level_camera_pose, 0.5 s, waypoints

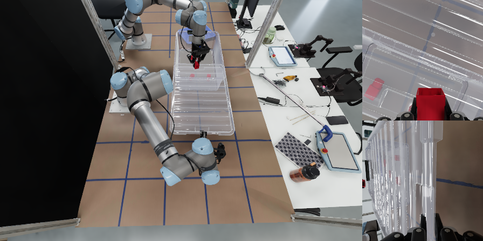R 121 816 372, 2 49 87, -1 87 -49, 13. L 105 759 874, 1 99 -10, -93 -2 -36, 32. Camera 995, 0 87 49, 100 0 0
R530704343502549587499587451013 L526690469501599490407498464032

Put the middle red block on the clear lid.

R530704343502549587499587451000 L523699459500599486400500498000
